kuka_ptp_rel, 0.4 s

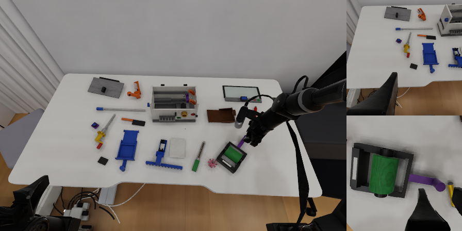R joints -2 120 -54 20 24 -86, 330 -290 77, 7 13 -99, 89 -46 0, 39. L joints -2 -2 -28 1 73 -3, 84 305 340, 76 0 -65, -2 -100 -2, 100. Camera 22 -2 684, 54 2 -84, 3 -100 0

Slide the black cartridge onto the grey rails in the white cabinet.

R: PTP_REL {A1 -2.01, A2 0.79, A3 -1.68, A4 2.01, A5 1.08, A6 -5.55}
R: GRIP(38.0)
